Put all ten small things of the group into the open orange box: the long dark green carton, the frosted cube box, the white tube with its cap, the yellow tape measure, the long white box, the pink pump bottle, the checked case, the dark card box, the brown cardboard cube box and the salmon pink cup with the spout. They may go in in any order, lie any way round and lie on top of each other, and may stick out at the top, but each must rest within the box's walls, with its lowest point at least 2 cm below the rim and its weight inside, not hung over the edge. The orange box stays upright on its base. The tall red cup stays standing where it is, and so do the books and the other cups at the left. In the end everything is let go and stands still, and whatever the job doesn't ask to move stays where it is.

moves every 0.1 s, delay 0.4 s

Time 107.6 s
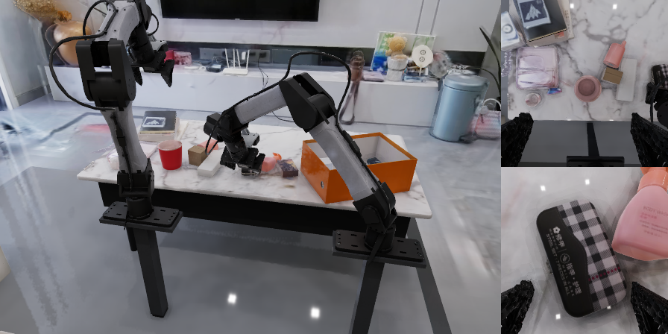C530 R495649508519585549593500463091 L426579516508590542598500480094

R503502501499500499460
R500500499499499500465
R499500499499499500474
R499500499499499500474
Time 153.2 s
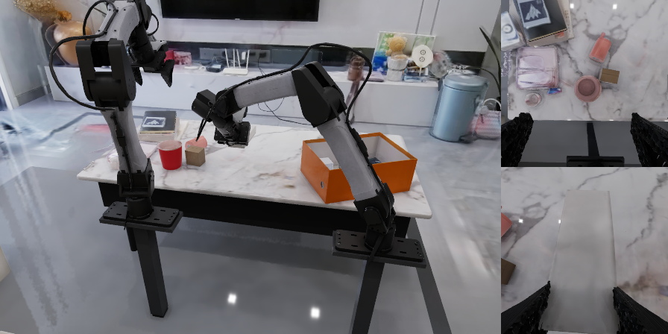C530 R490619508516566573597501478049 L426579516508590542598500480094

R554473482499512501490
R542482483498509500490
R539484484499509500490
R536485484500508500490
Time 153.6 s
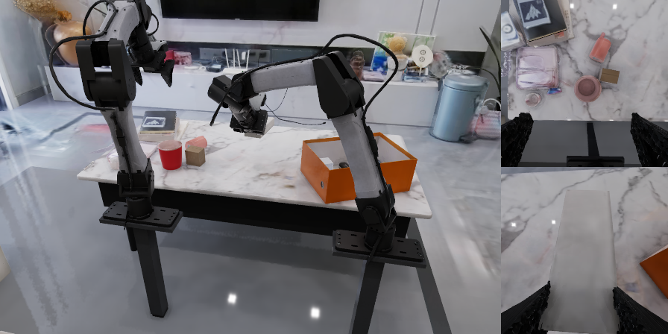C530 R505610506522569569595502468049 L426579516508590542598500480094

R538485484500508500490
R532483486501507501490
R529483487501506501490
R526485487501506501490
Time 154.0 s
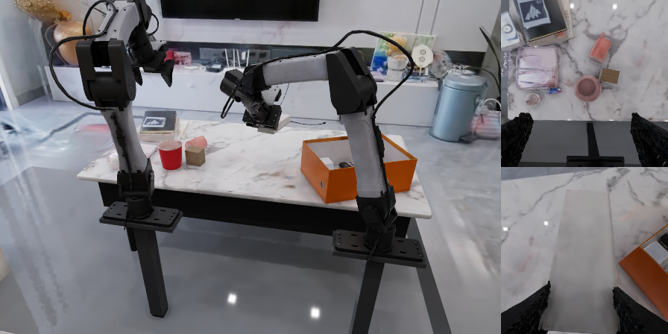C530 R514609504528570565592500461049 L426579516508590542598500480094

R526487487501505500490
R525487487501505500490
R524487487501505500490
R522486488501505501490
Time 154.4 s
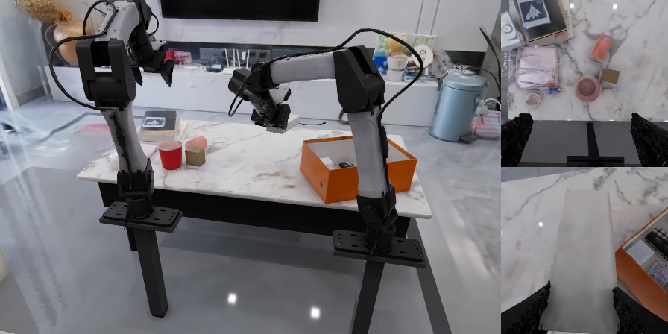C530 R520608503531571564590500456049 L426579516508590542598500480094

R522487488501505500490
R522487488501504500490
R519488488501503500490
R516487488501503500490
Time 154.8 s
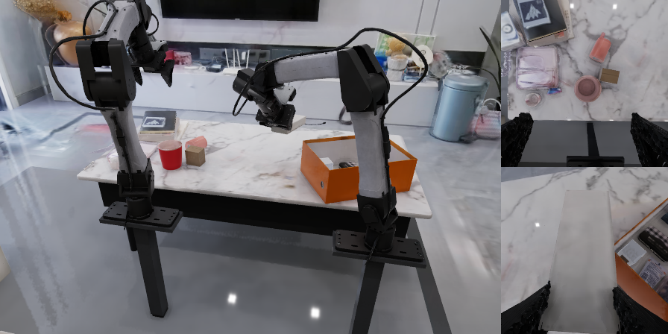C530 R524608503533571562589500454049 L426579516508590542598500480094

R514487489
R513487489
R513487489
R513487490
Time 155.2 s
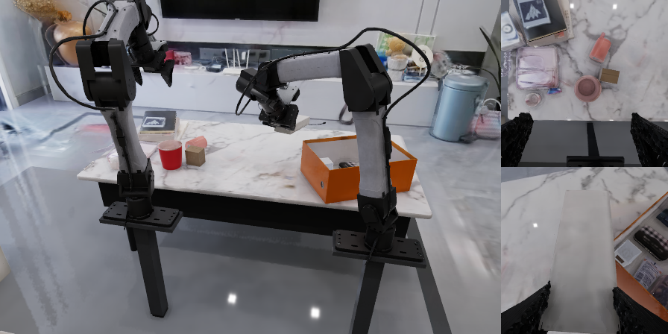C530 R526608502534571561588500452049 L426579516508590542598500480094

R511488491
R508492494
R505497497
R503501499
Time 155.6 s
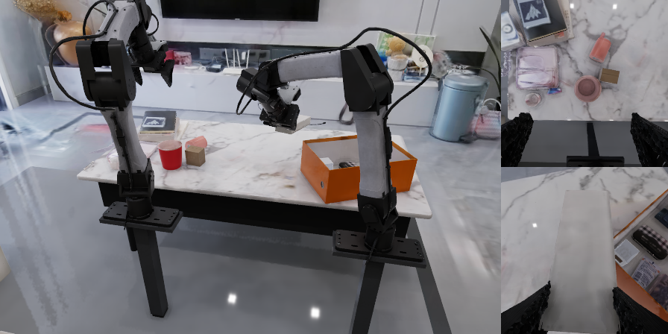C530 R527607501534572561587500451049 L426579516508590542598500480094

hold
hold
hold
hold
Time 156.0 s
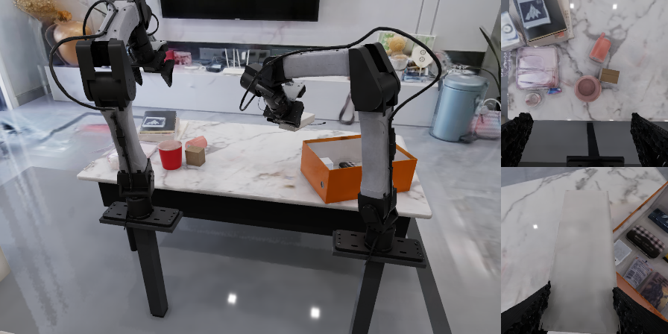C530 R529604499534572561587501450049 L426579516508590542598500480094

hold
hold
hold
hold
hold
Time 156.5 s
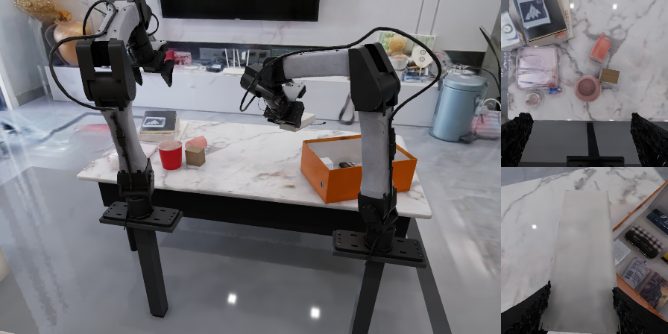C530 R529604499535571561587501450049 L426579516508590542598500480094

R513504502500504501490
R527508502499509501490
R538510503499515502490
R541506504500519503490
R540504503501520504490
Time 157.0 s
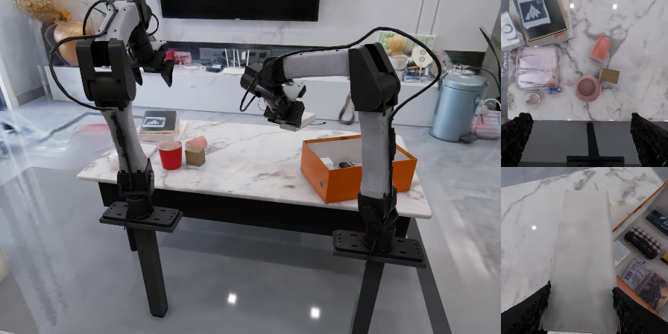C530 R530605499536571561586500450049 L426579516508590542598500480094

R542506500500521502490
R543509498500522501490
R544510497499523499490
R544512497500523497490
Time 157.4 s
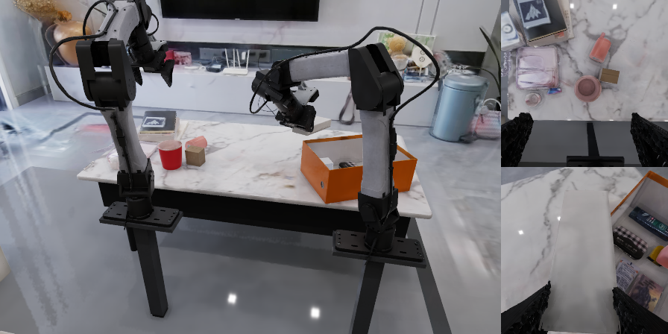C530 R543608502545572553576499435049 L426579516508590542598500480094

R544515498499524496490
R542522498499523494490
R541526498499522493490
R538530497500520493490
